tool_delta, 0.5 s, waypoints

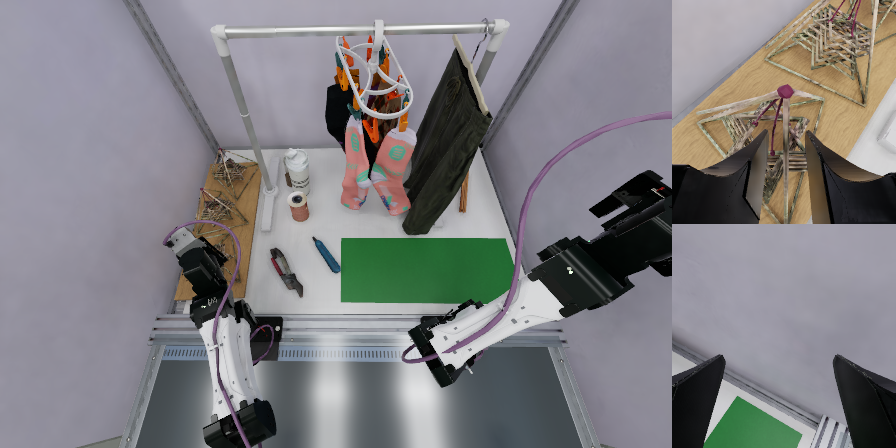R 522 403 227, 88 6 47, 47 0 -88, 86. L -411 716 324, -57 31 76, 77 -12 62, 29. Camera 865, -3 87 49, 100 3 0

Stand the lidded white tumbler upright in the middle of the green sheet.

R500500500500500500500 L525525462488490507514
